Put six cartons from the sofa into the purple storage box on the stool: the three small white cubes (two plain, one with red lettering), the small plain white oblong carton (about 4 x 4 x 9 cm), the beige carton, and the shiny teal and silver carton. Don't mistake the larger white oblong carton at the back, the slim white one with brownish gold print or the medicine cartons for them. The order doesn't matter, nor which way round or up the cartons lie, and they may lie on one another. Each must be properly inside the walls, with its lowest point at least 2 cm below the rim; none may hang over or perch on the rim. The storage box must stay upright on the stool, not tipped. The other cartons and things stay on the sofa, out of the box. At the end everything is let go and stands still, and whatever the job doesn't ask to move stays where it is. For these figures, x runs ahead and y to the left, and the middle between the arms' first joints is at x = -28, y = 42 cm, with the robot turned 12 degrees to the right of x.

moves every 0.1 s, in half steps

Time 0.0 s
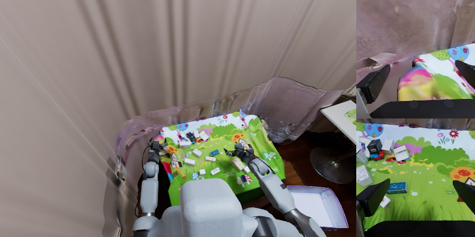C551 R589784409472559576594500534101e643741264 L457783433509528596600500491100e450780269

R509506487498500501481
R516512477498498499481
R536524451486492494486e548410487
R551536428474486489500e563368495
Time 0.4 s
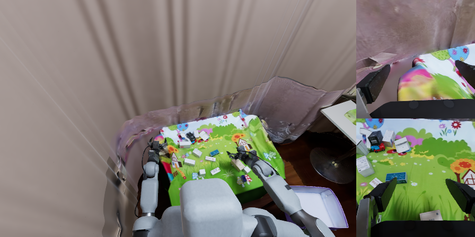C551 R593787402470564570592501538082e648731262 L457783433509528596600500491100e450780269

R569544412468482482500
R577556402462482482500
R574554409466484480500e523408502
R567546421472486481500e513430503
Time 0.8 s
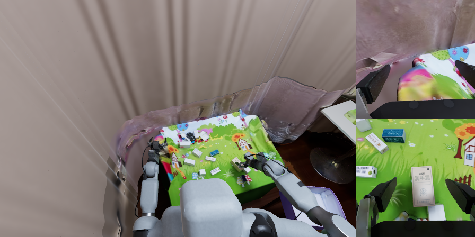C551 R607797383472583549587500550082e654711261 L457783433509528596600500491100e450780269

R546534442482490488500
R532524464491498496500
R516512483
R507504494e502492499
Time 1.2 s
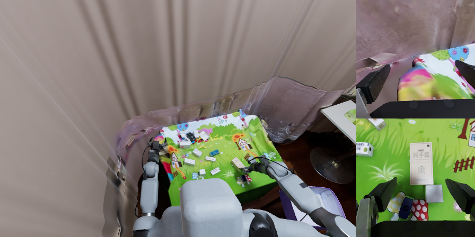C551 R612801377473586543585500552082e655708260 L457783433509528596600500491100e450780269

Re502490501
hold
hold
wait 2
R495512512500498500500
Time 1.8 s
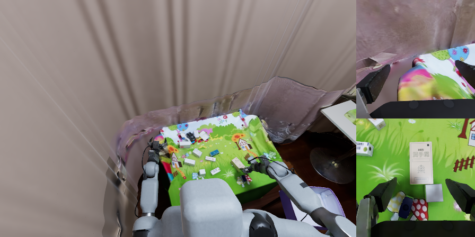C551 R612801377473586543585501553082e655705263 L457783433509528596600500491100e450780269

R489526520500496500500
R487550527
R485568529
R495568518496498495500
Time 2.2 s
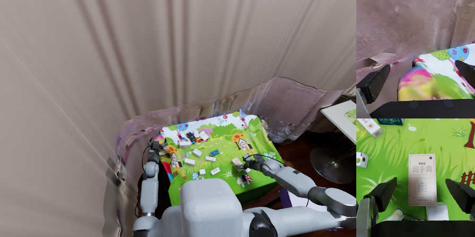C551 R607809386471585544584501554082e655689284 L457783433509528596600500491100e450780269

R500566506496496493500e473460607
R498550501e483496559
R497530503
R501514502498500501460
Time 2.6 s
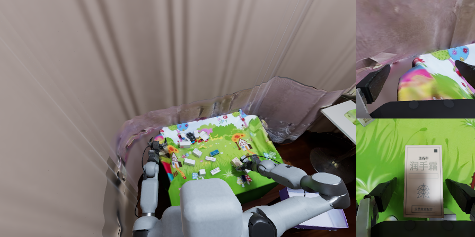C551 R606817386472586543584500555077e651684297 L457783433509528596600500491100e450780269

R500504500498500501460
R500500500500500500460
R500500500500500500460
R500500500500500500460
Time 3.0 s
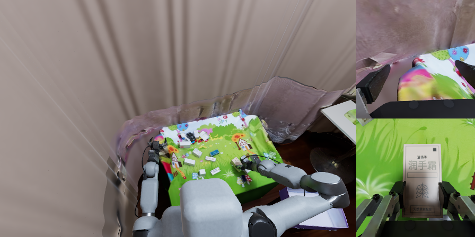C551 R606818387472586542584500554044e651684298 L457783433509528596600500491100e450780269

R500500500500500500460
R500500500500500500460
R500490500
R500480500
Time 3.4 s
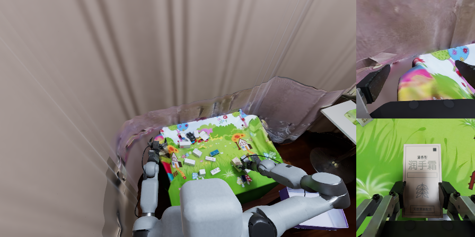C551 R607816387473586542584500554044e652685296 L457783433509528596600500491100e450780269

R498460499
R495444497
R498420501
R500402500
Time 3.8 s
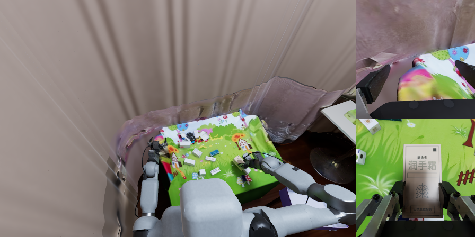C551 R609805385474588540584499555044e655689281 L457783433509528596600500491100e450780269

R535408484503510503490
R567420471505518505490
R602452457505542505490
R622484437502556499490
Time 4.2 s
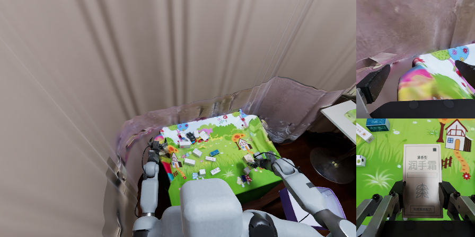C551 R624792379481586548593500536044e654706255 L457783433509528596600500491100e450780269

R629508419498568499490
R621508421498570499490
R613502429500566500490
R613502429500566500490
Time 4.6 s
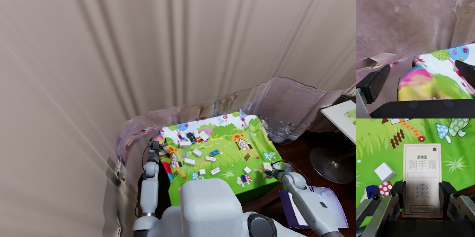C551 R651794363507586550599500486044e649704236 L457783433509528596600500491100e450780269

R615500435500568500490e478500452
R611502436501568502490e488488470
R618502432500568500490
R622504429499570498490
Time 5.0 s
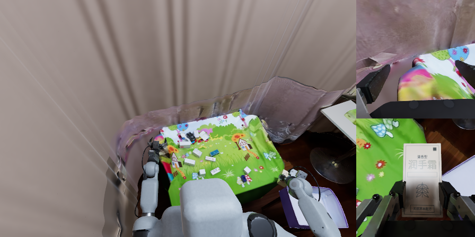C551 R676794348531586540579500439044e646705229 L457783433509528596600500491100e450780269

R621504433500570500490e500502500
R617506435500568500490e506500513
R624504431498568499490
R621504433500570500490
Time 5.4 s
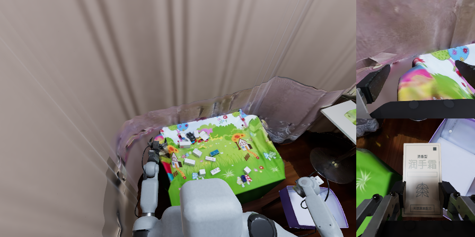C551 R700795334546586520539500408044e647707232 L457783433509528596600500491100e450780269

R623516433500570500490
R621528433500568500490
R611542436499550498490
R600550441498534499490
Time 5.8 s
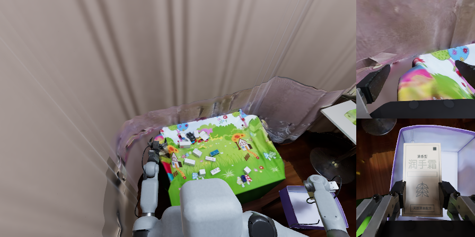C551 R722801322550586500499501400044e650708240 L457783433509528596600500491100e450780269

R570542452498520501490
R550526470500508500490e501514512
R521514486e499514502
R508506492
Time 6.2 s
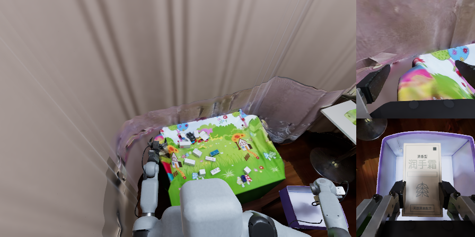C551 R730805317550586497493501400044e651710243 L457783433509528596600500491100e450780269

R500502500
hold
R508514500
R515526502
R530554502498500501490
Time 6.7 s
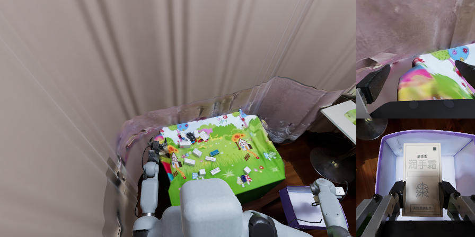C551 R732810318550587498494501400044e652710246 L457783433509528596600500491100e450780269

R541574507498498499490
R549592499498496499490
R548598493
R538560487
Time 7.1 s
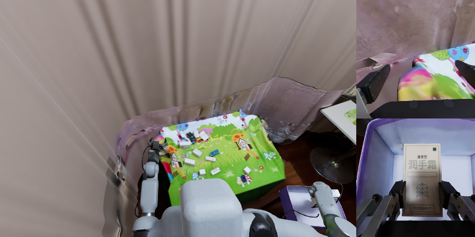C551 R740827319550587499496501400044e654712260 L457783433509528596600500491100e450780269

R524554496e489558526
R514568505
R500576500
R501560502
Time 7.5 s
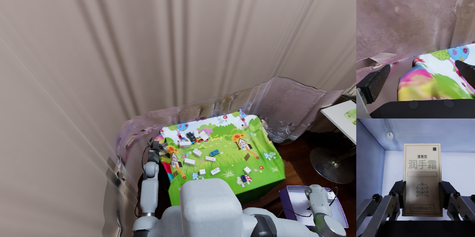C551 R742840319550586498496500400044e651724264 L457783433509528596600500491100e450780269

R504536505
R500526500
R502512499
R502504499
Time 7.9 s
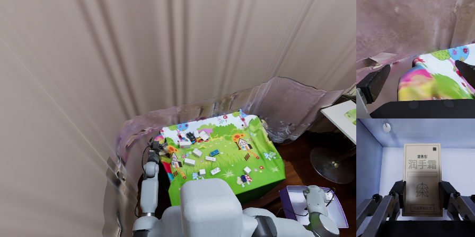C551 R742844319550586498495501400044e649729266 L457783433509528596600500491100e450780269

hold
hold
hold
R499500498498498501521
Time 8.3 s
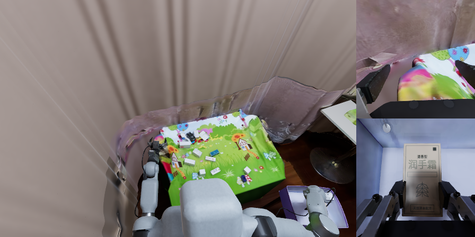C551 R742844319550586498496500400045e649729266 L457783433509528596600500491100e450780269

R499500498498500501521
R500500500499500498518
R500500500499500498506
hold
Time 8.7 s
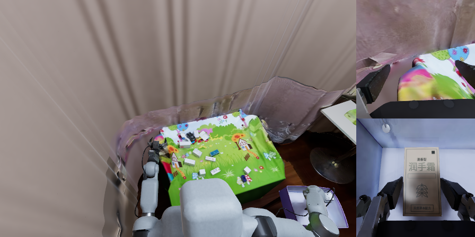C551 R743844319551586498496500400064e649728266 L457783433509528596600500491100e450780269

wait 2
R498482501
R500464500
R505422503
R503394503
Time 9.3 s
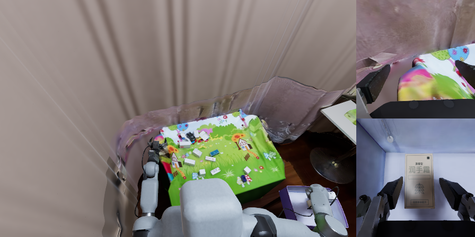C551 R742834318550587498494500400064e652720263 L457783433509528596600500491100e450780269

R496372507
R485376506
R485414504e498474447
R456408520502494501500e487504423
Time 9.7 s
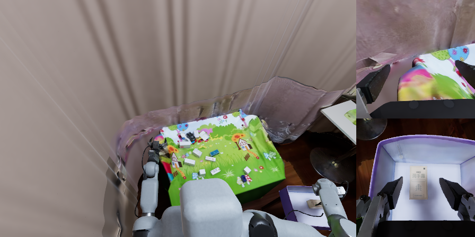C551 R740814318551586496496498400064e654706255 L457783433509528596600500491100e450780269

R426400533504492501500
R390426551504478501500
R370456561504466501500
R357482554502454501500
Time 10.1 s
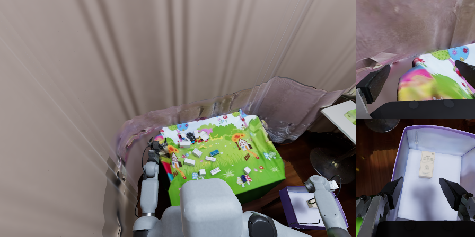C551 R719801327550586506513499401064e650708240 L457783433509528596600500491100e450780269

R359490551502446501500
R356496550501442502500e474506445
R358494548501442502500e477504454
R356494550502442501500
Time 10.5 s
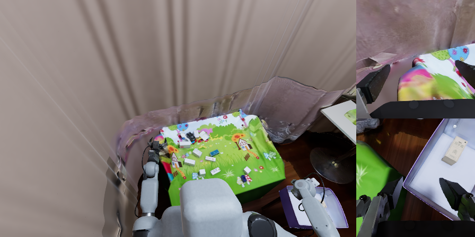C551 R691800337543586526552500415064e646708230 L457783433509528596600500491100e450780269

R359494547500440500500
R359494545501440502500
R360494543501442502500
R362494540500444500500
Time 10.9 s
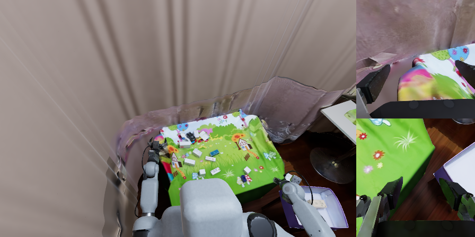C551 R663799346529586542583500444064e645703228 L457783433509528596600500491100e450780269

R358496543500442500500
R356498544499440502500e524458541
R360498541499442502500e529456554
R364494540500442500500
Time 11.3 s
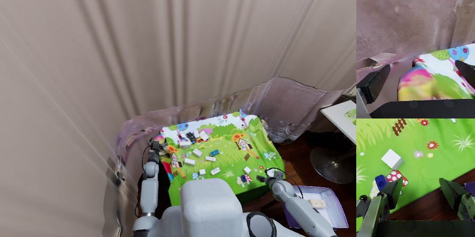C551 R635798356508586550599500483064e650697236 L457783433509528596600500491100e450780269

R363496538500442500500
R362494542500442500500
R363494544500442500500
R363494544500442500500
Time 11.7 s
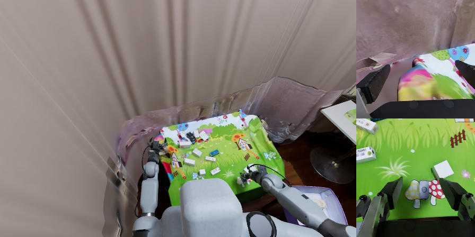C551 R606797364487586549597500526064e654696252 L457783433509528596600500491100e450780269

R366494541500442500500
R369494544500442500500
R372494546500442500500
R372494548502442499500
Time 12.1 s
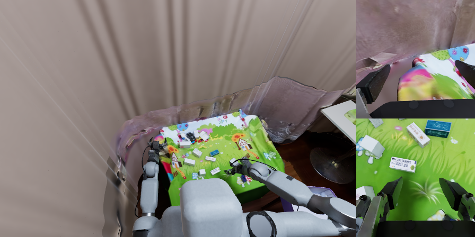C551 R577797372467587538577501564064e655695278 L457783433509528596600500491100e450780269

R372494548502444499500
R370494548500444500500
R371492550502444499500
R374496554502452499500
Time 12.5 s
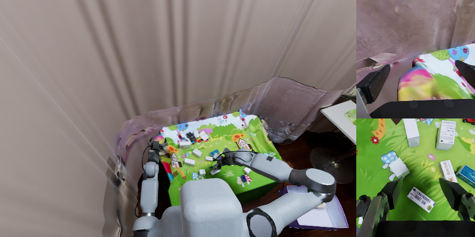C551 R549796380455587521544501590064e646692308 L457783433509528596600500491100e450780269

R374500554502460499500e408462648
R385512548502474499500e403466629
R402524544501484498500
R433526529499492498500
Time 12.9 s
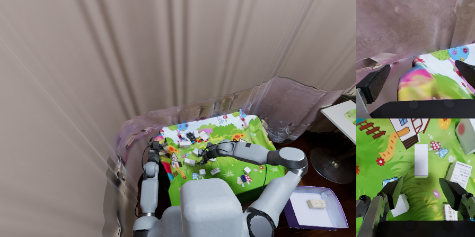C551 R526798388452586513527500596064e630688332 L457783433509528596600500491100e450780269

R454522521
R481512514
R493504504e490492509
R499498504e495490504
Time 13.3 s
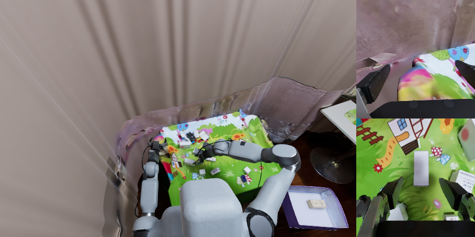C551 R522800389452587513527501596064e625689336 L457783433509528596600500491100e450780269

hold
hold
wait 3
R492516502
R488532503500502500500
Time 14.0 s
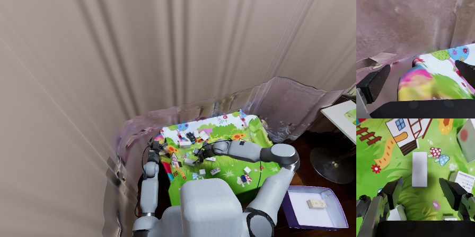C551 R521802390452586513527500596064e623690338 L457783433509528596600500491100e450780269

R478556504
R471568506
R471562506
R477552508e459516526
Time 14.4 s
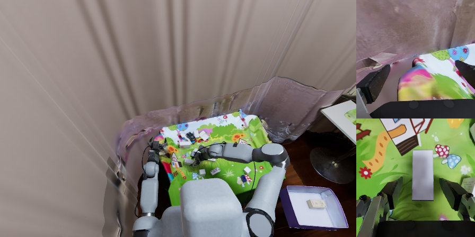C551 R515814391451586513527501596064e617696342 L457783433509528596600500491100e450780269

R484534509e467504522
R493526504
R499512504500502500460
R500506500500502500460
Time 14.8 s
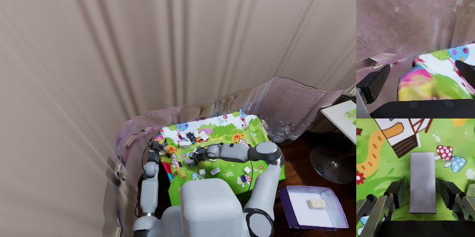C551 R513818392452586514528500596044e613697345 L457783433509528596600500491100e450780269

R502502499500502500460
R501500498500500500466e495490504
R501500498500500500474e495490504
R501502498500500500474
